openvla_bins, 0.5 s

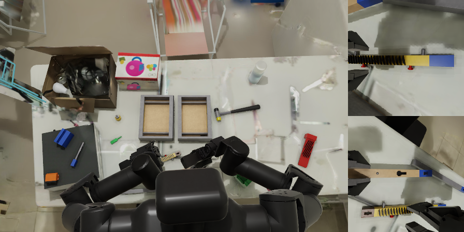R 72 226 1231, -43 51 75, -47 -83 30, 16. L -69 196 1253, 24 23 94, -38 -87 31, 32. Camera 1308, -1 -33 -94

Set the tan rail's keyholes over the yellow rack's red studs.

128 128 128 128 128 128 0 130 117 114 151 154 175 77
